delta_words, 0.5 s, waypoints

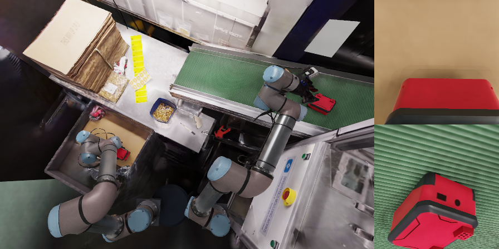R 631 884 374, 89 44 -14, 12 7 99, 46. L -477 1334 130, 45 86 -23, 45 0 89, 80. Camera 2114, -1 97 24, 100 1 0

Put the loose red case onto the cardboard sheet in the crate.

R right 29 up 3 away 23 cw 7 tipright 3 close 4 L left 3 down 24 tipaway 0 open 8
